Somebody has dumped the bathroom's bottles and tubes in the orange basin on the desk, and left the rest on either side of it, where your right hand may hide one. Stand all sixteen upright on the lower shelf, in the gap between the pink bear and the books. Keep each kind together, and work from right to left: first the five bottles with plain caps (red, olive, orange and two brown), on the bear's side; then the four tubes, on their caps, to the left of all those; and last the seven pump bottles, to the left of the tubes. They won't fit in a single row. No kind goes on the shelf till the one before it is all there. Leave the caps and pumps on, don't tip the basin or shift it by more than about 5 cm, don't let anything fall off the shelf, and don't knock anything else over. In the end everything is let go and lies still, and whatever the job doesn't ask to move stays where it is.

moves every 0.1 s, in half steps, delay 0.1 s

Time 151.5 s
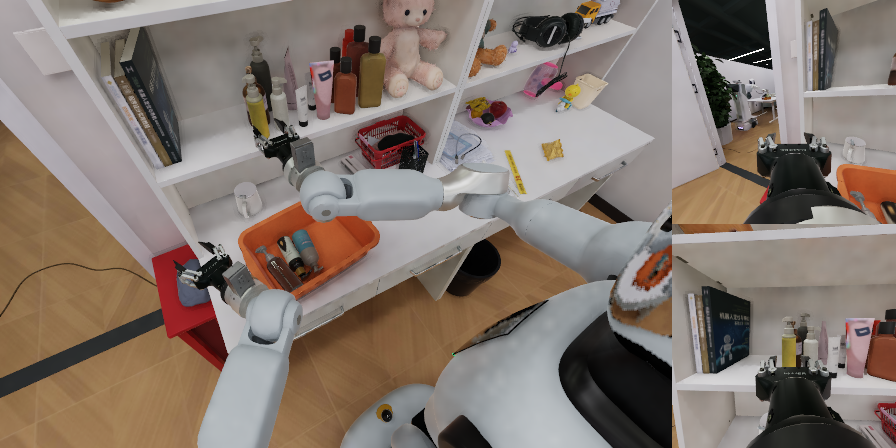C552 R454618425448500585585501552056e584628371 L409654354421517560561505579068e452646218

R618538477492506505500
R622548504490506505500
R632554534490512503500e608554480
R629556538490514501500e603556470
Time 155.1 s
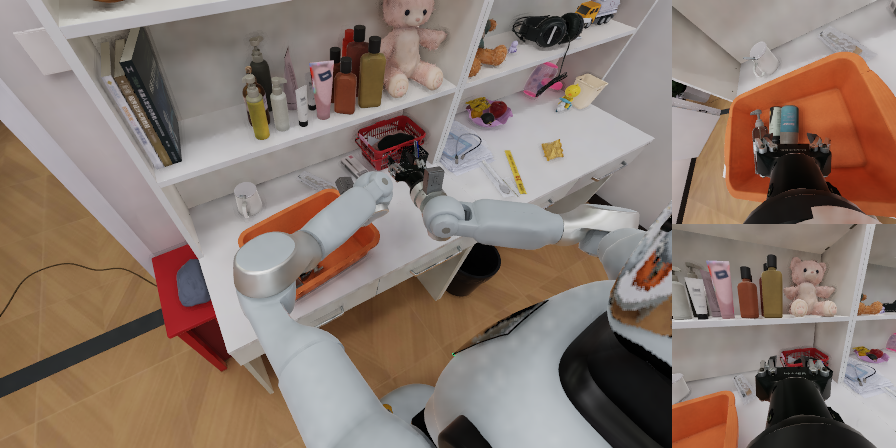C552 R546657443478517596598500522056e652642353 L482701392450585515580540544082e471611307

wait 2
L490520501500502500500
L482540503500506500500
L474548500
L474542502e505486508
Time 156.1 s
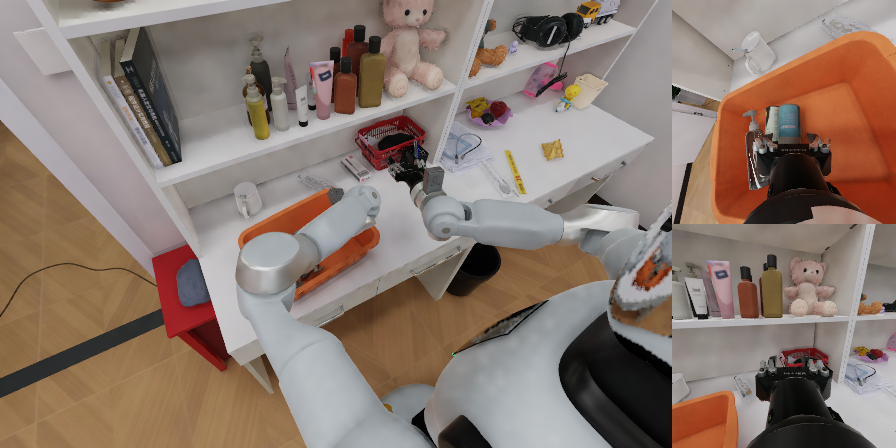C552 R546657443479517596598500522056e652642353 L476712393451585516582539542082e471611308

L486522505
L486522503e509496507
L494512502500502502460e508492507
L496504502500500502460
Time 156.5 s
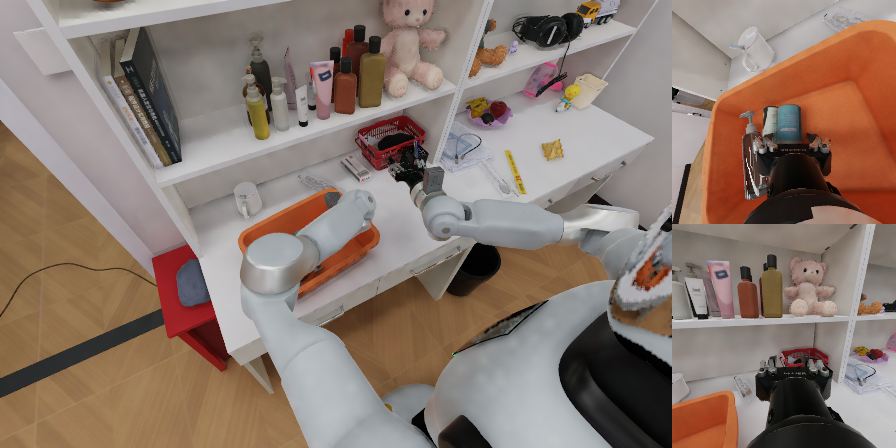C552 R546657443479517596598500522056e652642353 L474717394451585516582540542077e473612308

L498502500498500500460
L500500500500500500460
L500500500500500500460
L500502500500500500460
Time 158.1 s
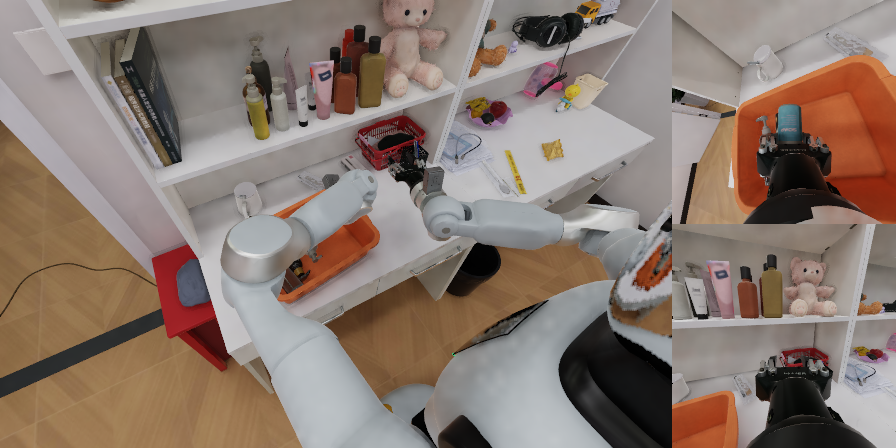C552 R546657443478517596598500522056e652642353 L473700394450585516582540541055e469600308

hold
L496498500
L496498500
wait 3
L487488509506520506490
L476476518511538513490
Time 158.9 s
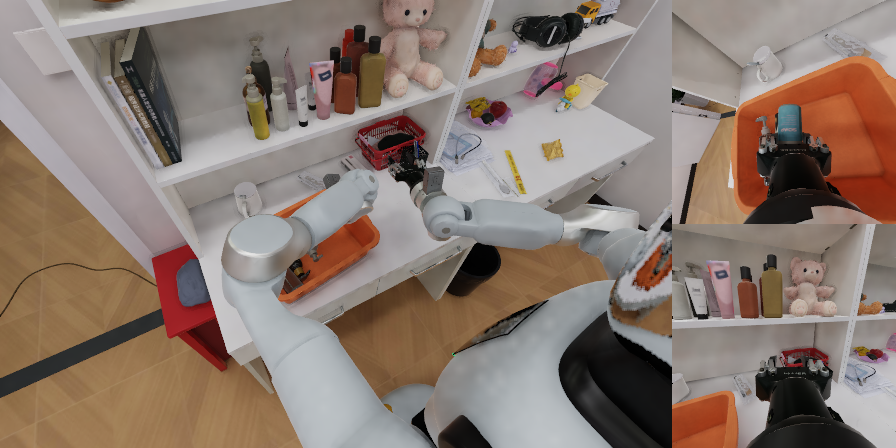C552 R546657443479517596598500522056e652642353 L473699395450585518582540540055e467599307

L471462516512554521490
L476456518512564527490
L473446514509568533490
L469440510507568535490e459416457
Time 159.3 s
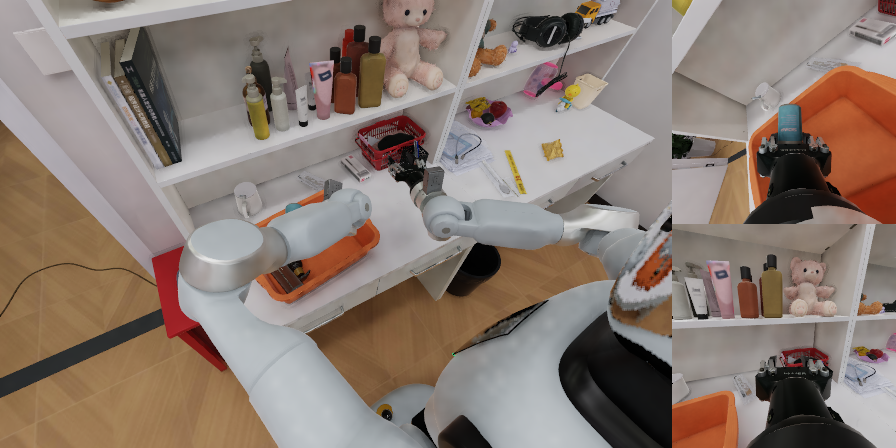C552 R546657443479517596598500522056e652642353 L466690401449572547584553511055e458590300

L465430507503566538490e471400458
L461422505501564542490
L458418501498560546490
L452416496496556550490
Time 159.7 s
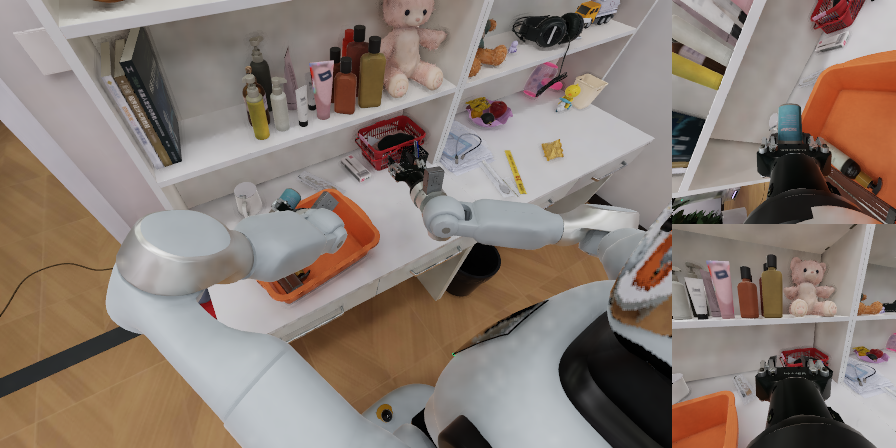C552 R546657443478517596598500522056e652642353 L459674404459556572561575477055e452571290

L456414495494554552490e525388468
L454410492492552556490e536388471
L455410490489548559490
L453410490487542561490
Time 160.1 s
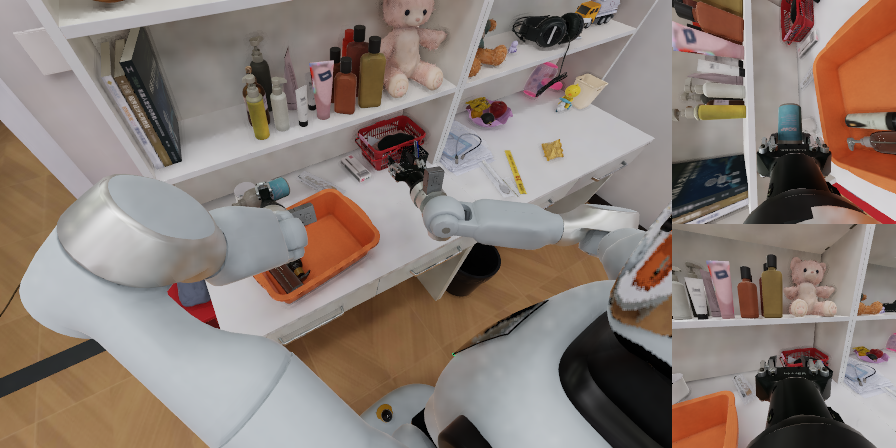C552 R546657443478517596598500522056e652642353 L450656403470545584514589457055e456550283

L455414490487538563490
L455412490487536565490e548430476
L457420489483532567490e546440478
L455420488485530569490
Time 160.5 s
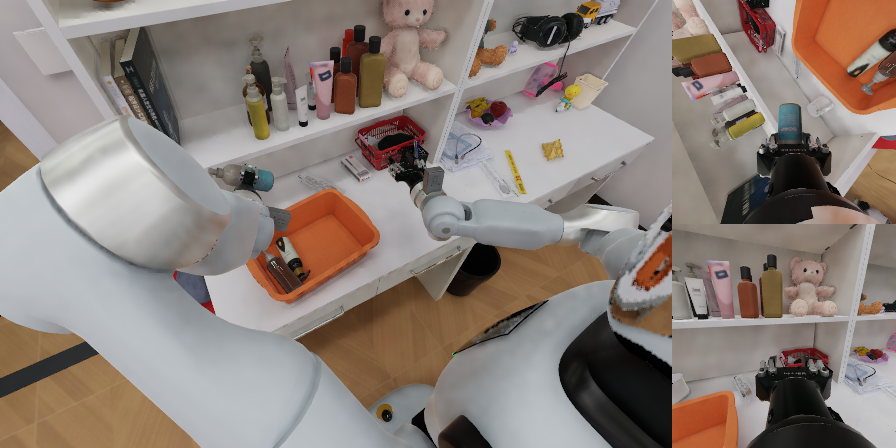C552 R546657443478517596598500522056e652642353 L441640400476542588460578452055e466534279

L458420495484528571490
L454426494482524571490
L456428503482522571490e541472495
L453428508484520573490e527480492
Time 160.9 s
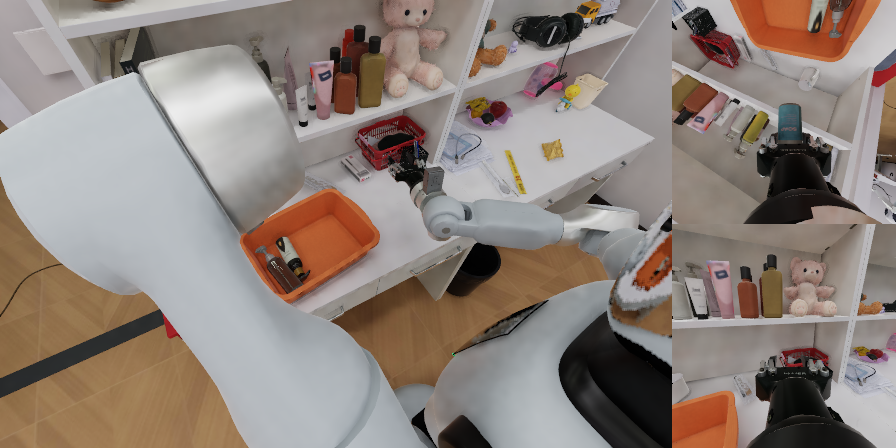C552 R546657443478517596598500522056e652642353 L433626398474541588419540457055e480525280

L448444544489514557490
L450460576490510545490
L447480610496504524490e470554550
L444490628501500508490e432576543
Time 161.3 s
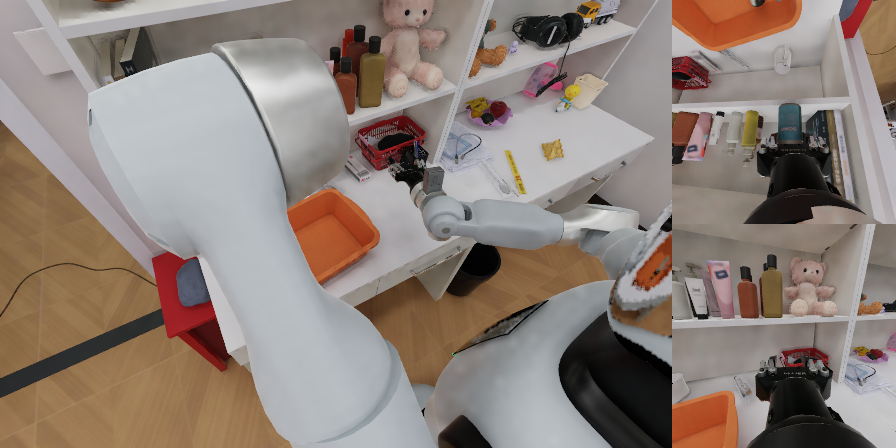C552 R546657443478517596598500522056e652642353 L423619408468539587406503465055e484527285

L443492638506500500490
L447486642506500502490
L449484632506498502490e457610557
L454480625508500503490e458620549
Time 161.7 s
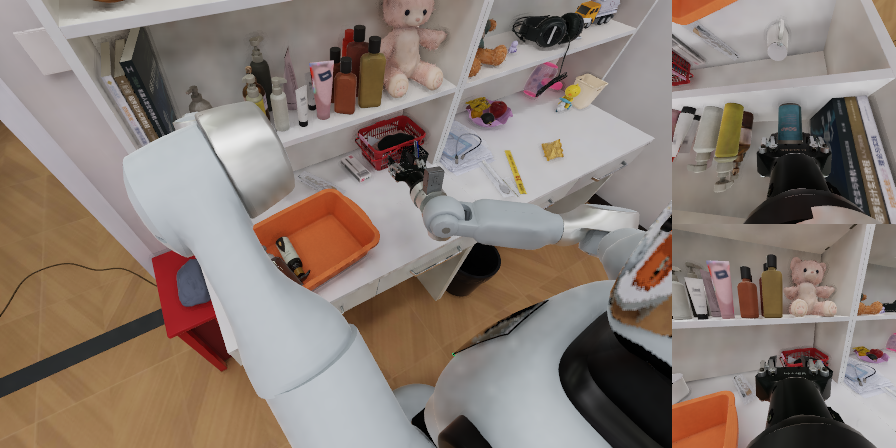C552 R546657443478517596598500522056e652642353 L413621433468539586406501465055e475545296

L457484593508498501490
L464484569506498500490
L484490551
L485496537
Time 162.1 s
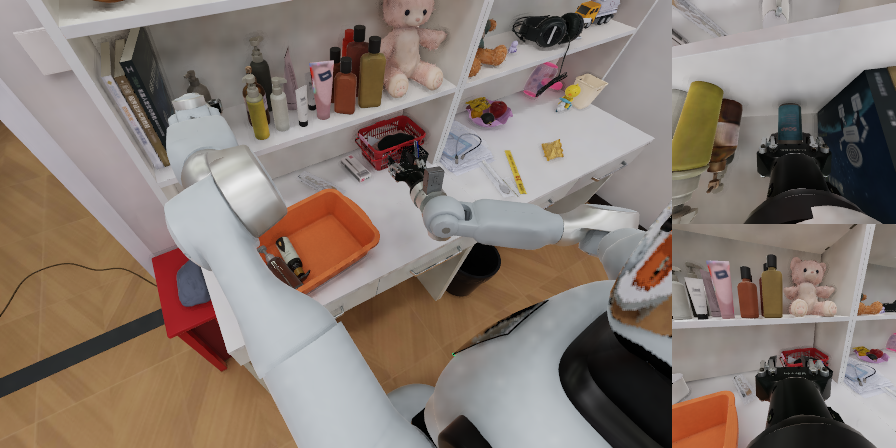C552 R546657443478517596598500522056e652642353 L407621450468538587406502465055e470564305

L488500523e491548509
L495502516e490534503
L498508506
L496514500
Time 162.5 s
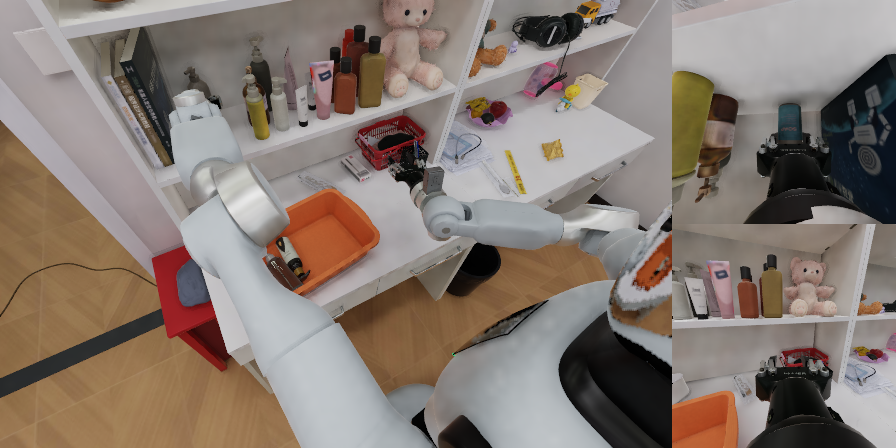C552 R546657443478517596598500522056e652642353 L405621455468536588406502465055e470573307

L498518500
L498520498
L500518498
L502518498
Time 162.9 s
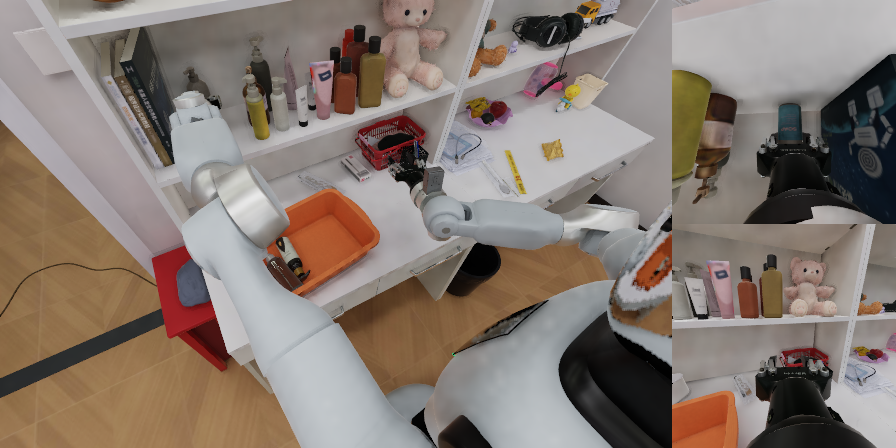C552 R546657443478517596598500522056e652642353 L405621455468535588406502465055e470574307

L502518498
L500518498
L500518498
L502518498
L502518496
L502518496
L502516498496500500517
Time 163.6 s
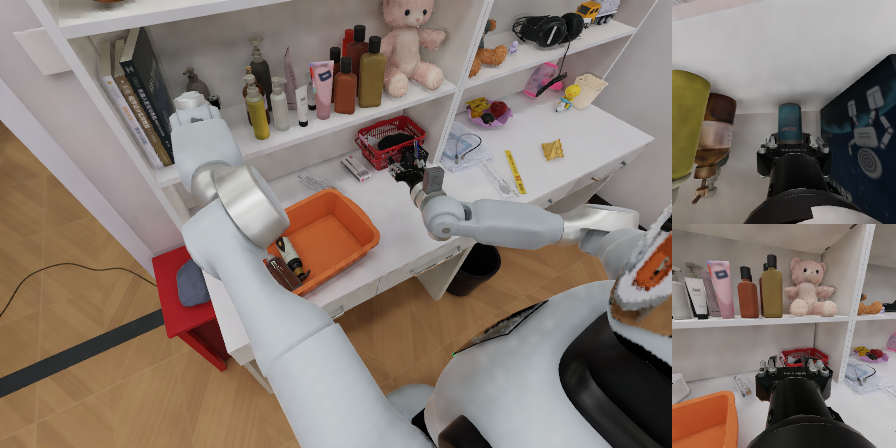C552 R546657443478517596598500522056e652642353 L405621455468535588406502465055e469574307

L502516498496500500517
L502516498498500500515
L502498500502500500505
L500492500
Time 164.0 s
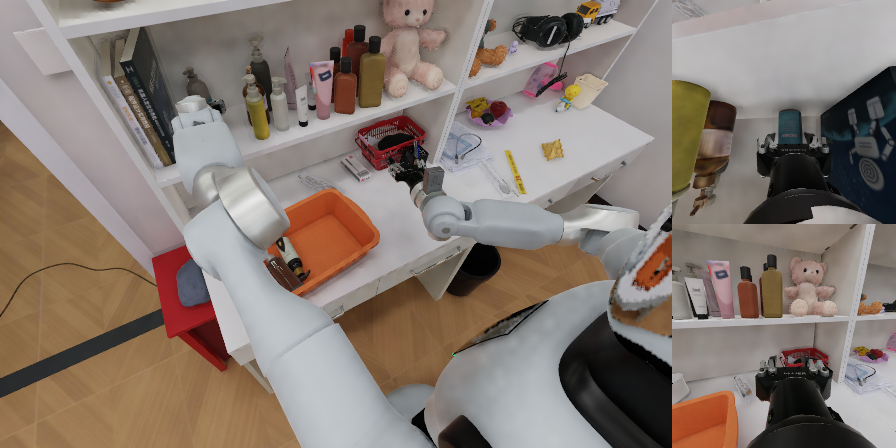C552 R546657443478517596598500522056e652642353 L405625454468537587406502465071e469575308

L498494500
hold
L503498486
L508496475
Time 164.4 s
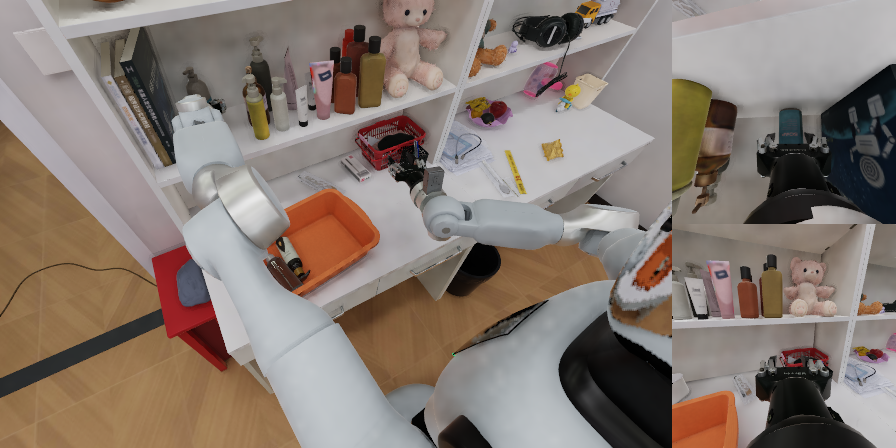C552 R546657443478517596598500522056e652642353 L405624454468536588406502465071e469573307

L520502453
L529510440
L541514409e458412422
L551514388e450412402
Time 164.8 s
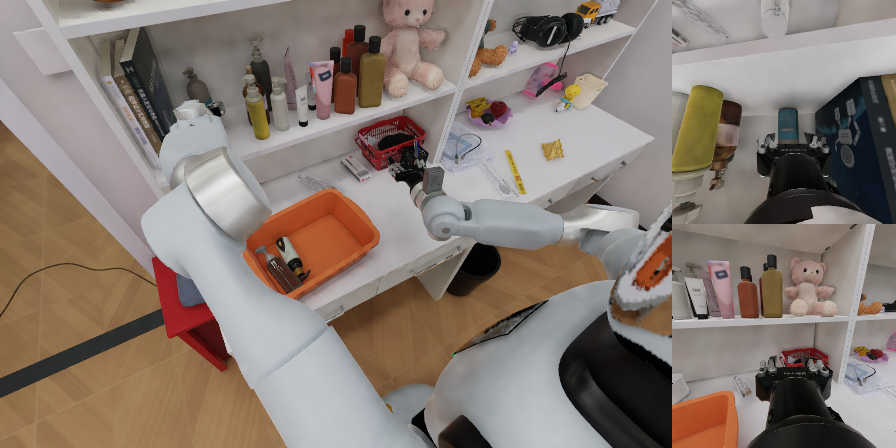C552 R546657443478517596598500522056e652642353 L407621444467534588407501464071e466559299

L564512377496502496500
L574516375496504496500
L568514371
L561516368e478448398
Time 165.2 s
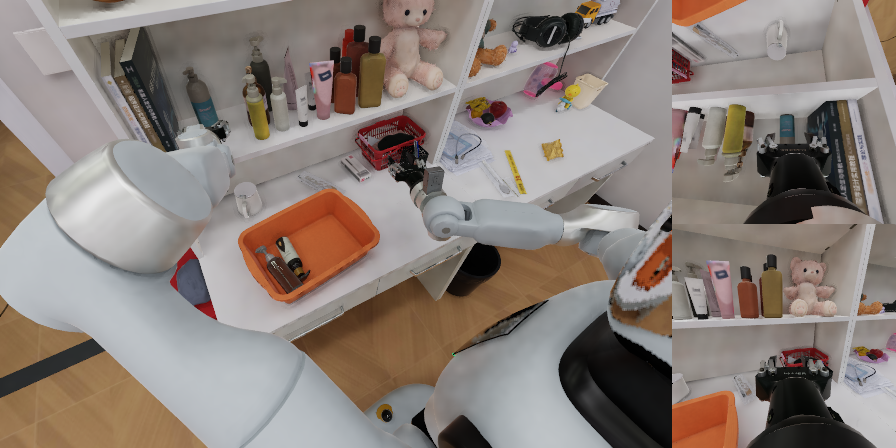C552 R546657443478517596598500522056e652642353 L416620420467535588407502464071e459543280

L567544389487498491500e484466423
L572574407477494484500
L577602442467494481500
L565616465464492479500
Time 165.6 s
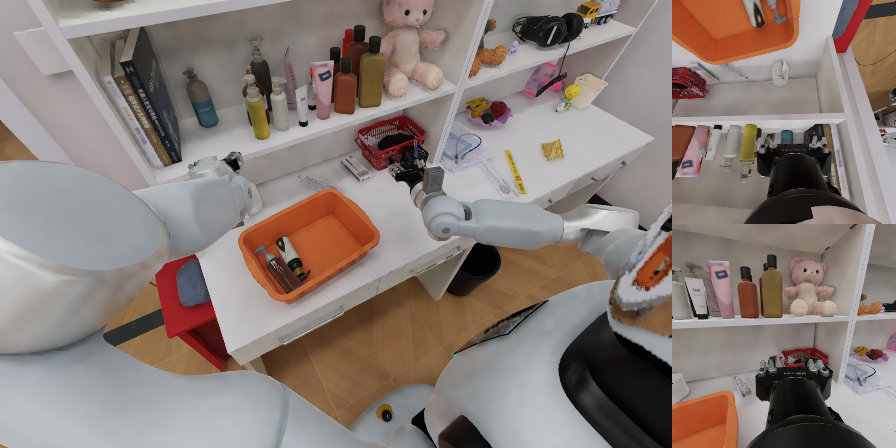C552 R546657443478517596598500522056e652642353 L426628400466544583408503461071e457535267

L564622483463494481500
L555620488465496485500e500538554
L555620490465496485500e496548556
L555620488465496485500
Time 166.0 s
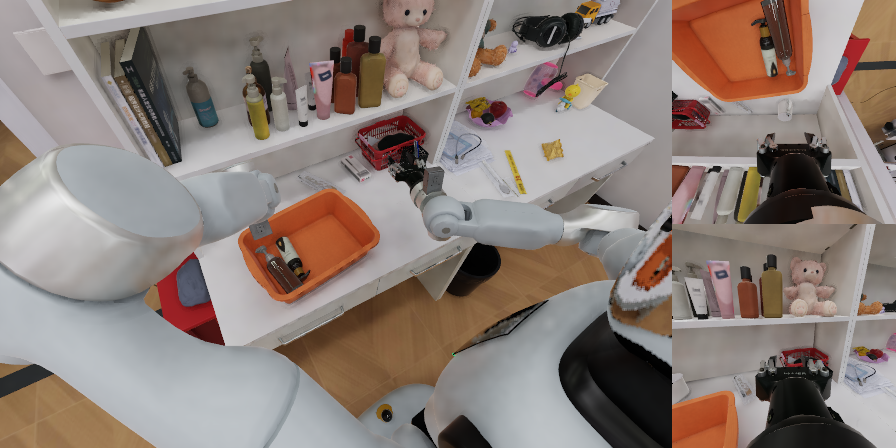C552 R546657443478517596598500522056e652642353 L440656393470571564411504454071e459540277

L557616490467498485500
L555616490467498485500
L555616488465498485500e494584556
L555614488467498485500e490598551
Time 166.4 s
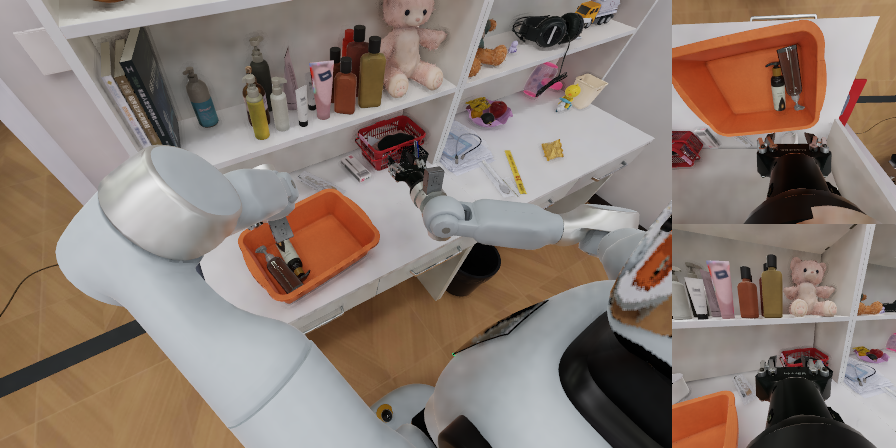C552 R546657443478517596598500522056e652642353 L452681388478588542412501452071e461552290

L551606490469496484500
L549600488469496484500
L526552502485498491500e502560524
L501514508e490530501
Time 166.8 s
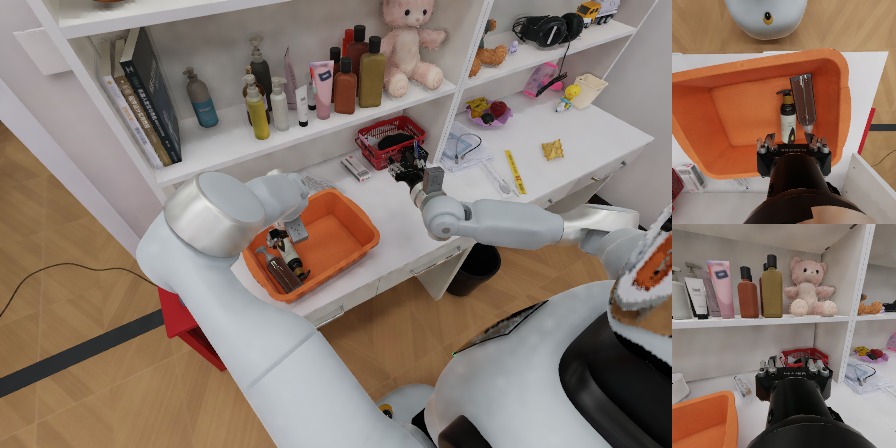C552 R546657443478517596598500522056e652642353 L463702384488597521413500451071e462568300

L495494508
hold
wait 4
L493520511
L486540523
